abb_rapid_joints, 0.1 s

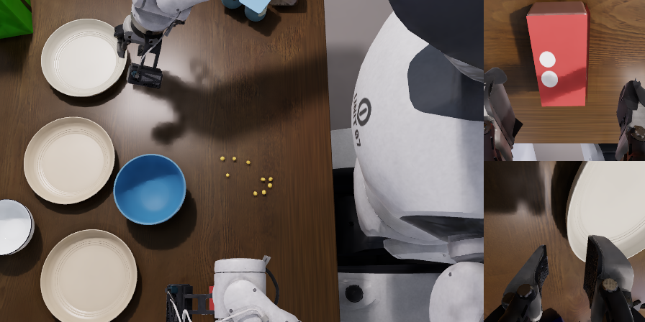R joints -40 -43 35 -81 -84 -46 43, 529 -314 67, 43 1 -90, 90 -1 43, 31. L joints 63 -44 -43 -116 43 50 -85, 299 215 74, 7 -1 -100, 2 -100 1, 85. Camera 283 223 1096, 0 -26 -97, -100 0 0
T_ROB_R: MoveAbsJ [-40.4,-43.1,34.7,-80.8,-83.5,-46.1,42.9], vmax, fine, tool0;
T_ROB_R: g_MoveTo 30.8;
T_ROB_L: MoveAbsJ [63.0,-43.6,-42.8,-115.5,42.6,50.2,-84.7], vmax, fine, tool0;
T_ROB_L: g_MoveTo 85.0;

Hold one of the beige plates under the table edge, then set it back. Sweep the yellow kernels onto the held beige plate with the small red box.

T_ROB_R: MoveAbsJ [-39.9,-43.9,33.8,-79.1,-85.2,-46.0,41.4], vmax, fine, tool0;
T_ROB_R: g_MoveTo 30.3;
T_ROB_L: MoveAbsJ [62.3,-43.8,-41.6,-114.9,43.2,50.8,-85.9], vmax, fine, tool0;
T_ROB_L: g_MoveTo 84.1;
